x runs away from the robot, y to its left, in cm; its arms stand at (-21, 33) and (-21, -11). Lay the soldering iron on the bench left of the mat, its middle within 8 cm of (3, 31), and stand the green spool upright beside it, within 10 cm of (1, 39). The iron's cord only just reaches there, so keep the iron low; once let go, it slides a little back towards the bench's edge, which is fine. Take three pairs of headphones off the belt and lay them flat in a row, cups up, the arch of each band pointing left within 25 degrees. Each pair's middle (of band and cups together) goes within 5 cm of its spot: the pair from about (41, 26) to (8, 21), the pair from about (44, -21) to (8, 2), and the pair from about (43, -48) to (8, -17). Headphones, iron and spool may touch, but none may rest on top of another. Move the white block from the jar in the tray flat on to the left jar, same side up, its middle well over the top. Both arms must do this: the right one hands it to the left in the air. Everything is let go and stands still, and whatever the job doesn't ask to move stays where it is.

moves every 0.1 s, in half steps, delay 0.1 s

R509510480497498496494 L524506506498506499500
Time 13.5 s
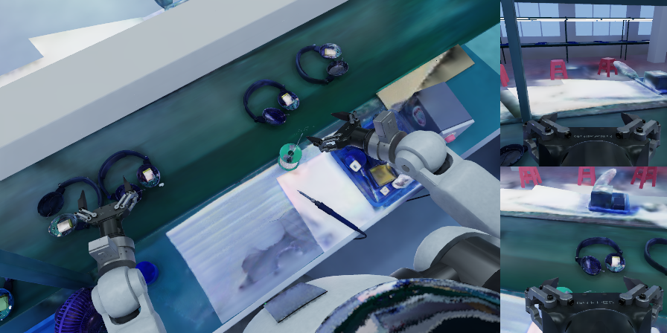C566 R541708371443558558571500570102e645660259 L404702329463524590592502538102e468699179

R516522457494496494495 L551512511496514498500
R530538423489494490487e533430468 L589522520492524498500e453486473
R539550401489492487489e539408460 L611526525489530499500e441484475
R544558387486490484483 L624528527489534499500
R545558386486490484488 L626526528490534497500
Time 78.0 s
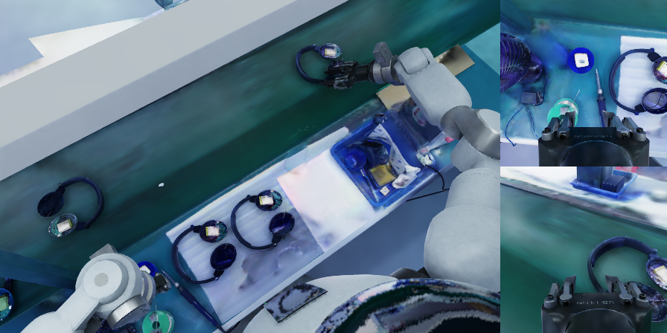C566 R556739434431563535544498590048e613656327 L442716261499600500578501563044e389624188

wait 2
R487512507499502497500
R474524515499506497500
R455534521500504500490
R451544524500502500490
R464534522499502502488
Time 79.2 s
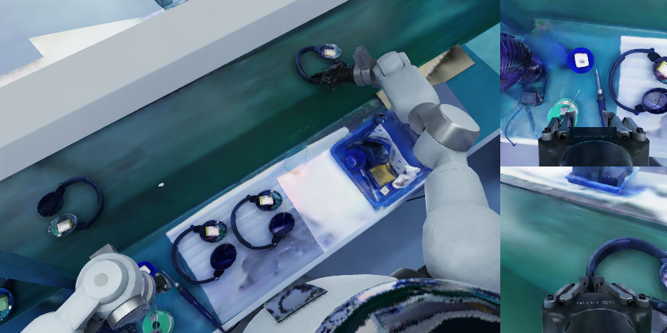C566 R546749439432563537547498588010e597661333 L442716261499600500578501563044e389624188

R500502500498500499491
R500502500498500499491
R500482500
R501462498
R500432500
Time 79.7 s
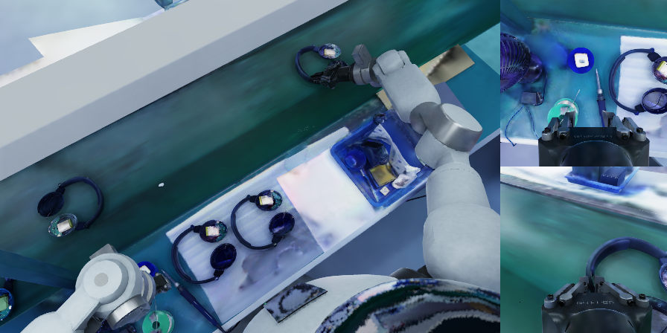C566 R546747439433564537547499588009e599660332 L442716261499600500578501563044e389624188

R496412503
R494438503
R494474503
R497496501
hold
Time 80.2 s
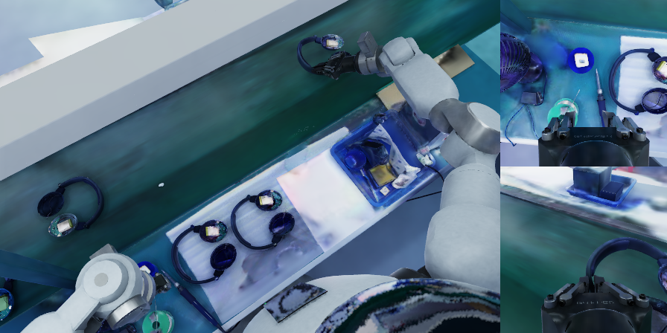C566 R546735439432564537546498589009e609656330 L442716261499600500578501563044e389624188

R499496502
R500496504
R500496504
R499496502
hold
hold
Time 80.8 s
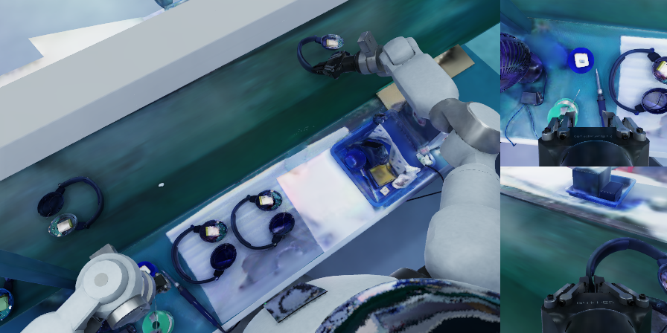C566 R546735439432564537546498589009e609656330 L442716261499600500578501563044e389624188

hold
hold
R492500477
R480500456500498500491
R466502419500492500491
R453498396500490500491
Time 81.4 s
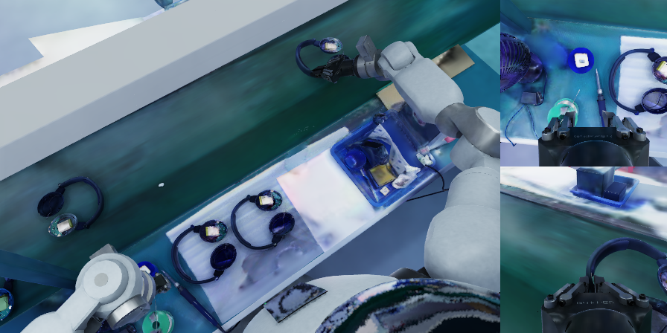C566 R544735434432563537546498589009e615655326 L442716261499600500578501563044e389624188

R449500383498490499491
R444498380500490500491
R445498378500490500491
R447500377498490499491
R451498379498490499491
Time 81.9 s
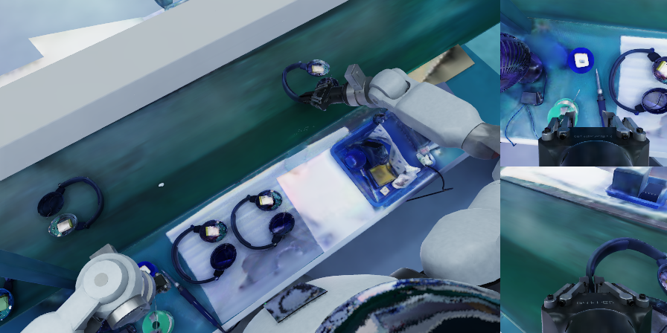C566 R532735406430563533541498591009e630650315 L442716261499600500578501563044e389624188

R454498378500490500491e534484466
R463500377500490500491e534482466
R472502377497490501491
R487502380499492502491
R496502380500492500491
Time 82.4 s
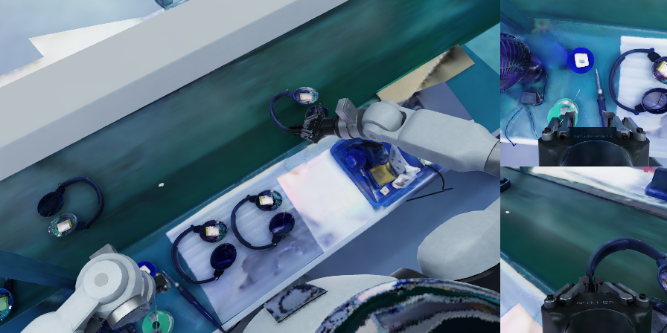C566 R523734378428563528535498594009e639644307 L442716261499600500578501563044e389624188

R508508373498490499491
R515506374498490499491
R528510374496492498491
R533508373498492499491
R537512375498492499491
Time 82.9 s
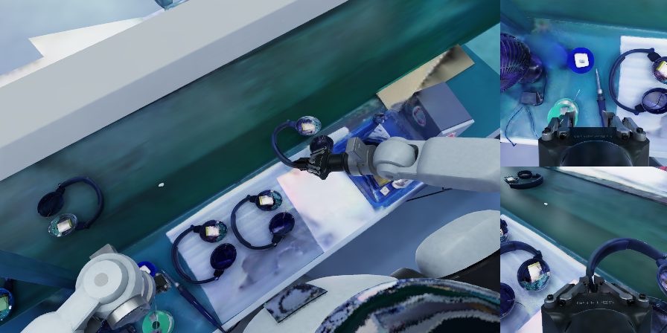C566 R527735349426563524529498596009e645629303 L442716261499600500578501563044e389624188

R537512375496492498491
R533522391496494498491
R530532405498494499491
R525538427
R520540445
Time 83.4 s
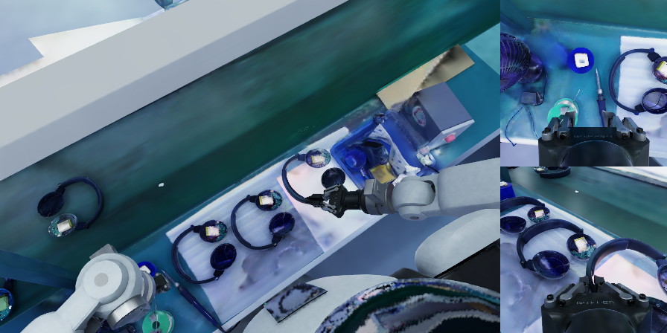C566 R535740323425563520523498597009e646620303 L442716261499600500578501563044e389624188

R513534466
R509528480
R503520490
R502518492
R504514493
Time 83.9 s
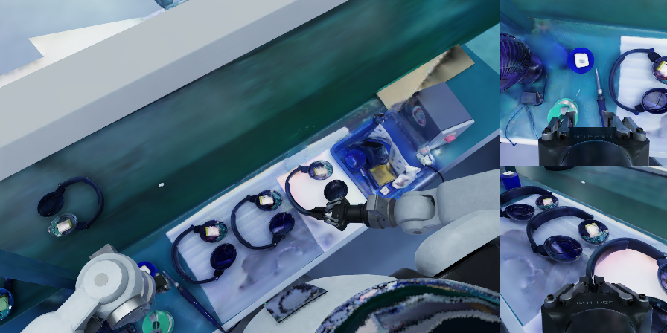C566 R537746317425563519523498597009e646624302 L442716261499600500578501563044e389624188

R504508493
R503506495
R503506495
R503506495
R503506495
R503504495
R503504495
R503504495
R503502495
hold
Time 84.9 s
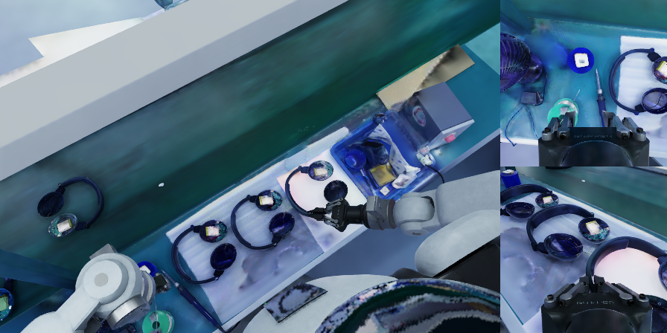C566 R538748317425563519523498597009e646626302 L442716261499600500578501563044e389624188

hold
hold
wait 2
R499500502500500500514
R499500502500500500509
R499498502500500500506
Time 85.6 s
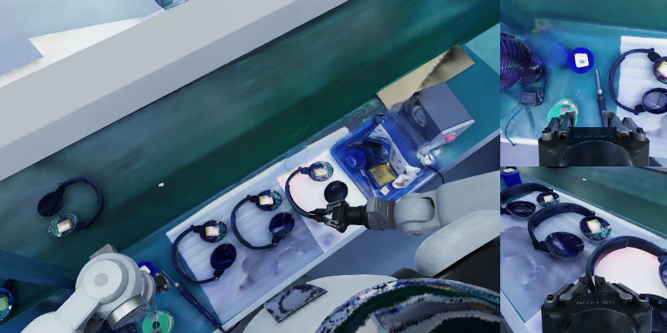C566 R538748316425564519523498597014e646625302 L442716261499600500578501563044e389624188

R498498504
R498498504
R498498504
R503480504500500500506
R508460502500500500506
R516430499502498501516
R522410493502500501513
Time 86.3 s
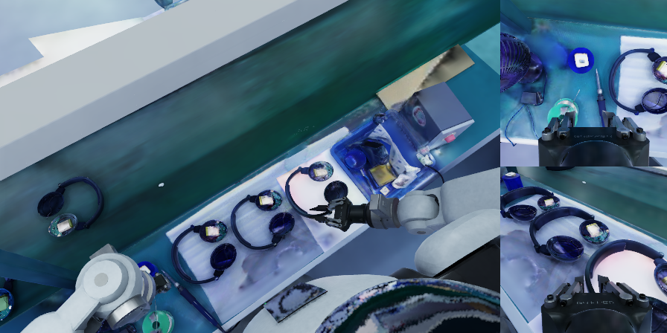C566 R539742317425564519523499597024e646619303 L442716261499600500578501563044e389624188

R526410489500500500522
R526418485498498499516
R525434491498498499518
R520444492500500500510
R514460494500500500509
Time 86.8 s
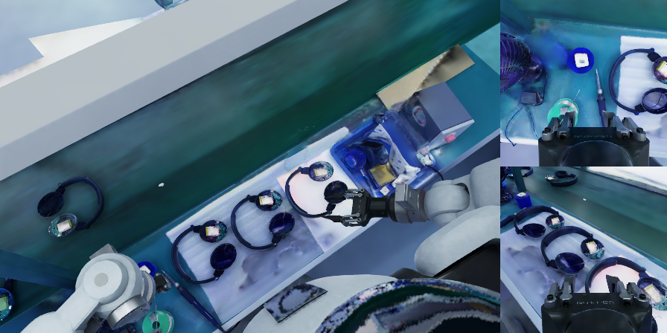C566 R545723315425563518523499597050e641594306 L442716261499600500578501563044e389624188

R509472496500500500505
R505486498
R503496499
hold
hold
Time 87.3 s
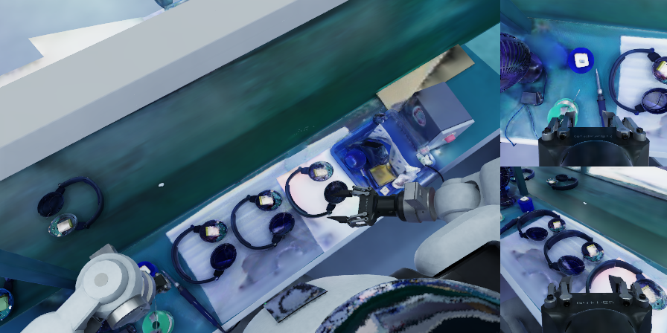C566 R547717314425563518523498597058e638586305 L442716261499600500578501563044e389624188

hold
hold
hold
hold
hold
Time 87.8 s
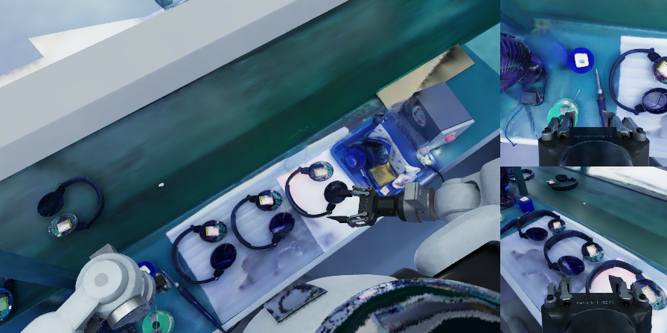C566 R547717314425563519523498597058e638586305 L442716261499600500578501563044e389624188

hold
hold
hold
hold
hold
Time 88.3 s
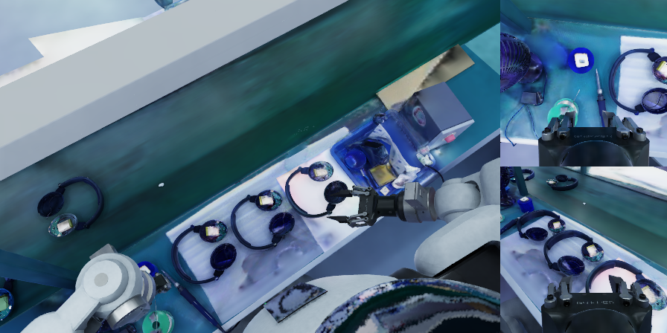C566 R547717314425563519523498597058e638586305 L442716261499600500578501563044e389624188

done
